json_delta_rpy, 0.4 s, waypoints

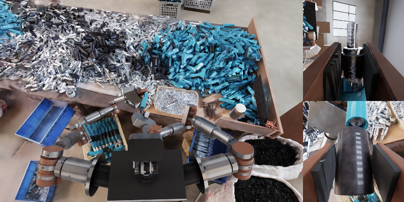R 348 36 219, 82 20 -54, -17 -81 -56, 33. L 533 4 203, 7 -91 40, 10 40 91, 17. Camera -149 -18 1222, 51 -1 -86, -2 -100 0

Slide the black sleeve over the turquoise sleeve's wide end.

{"right": {"position": {"x": 17.3, "y": 5.0, "z": 9.4}, "rotation": {"roll": 2.0, "pitch": 17.2, "yaw": -12.8}, "grip": 0.00}, "left": {"position": {"x": 0.0, "y": -0.2, "z": 0.2}, "rotation": {"roll": 0.0, "pitch": 0.0, "yaw": -0.1}, "grip": 0.00}}
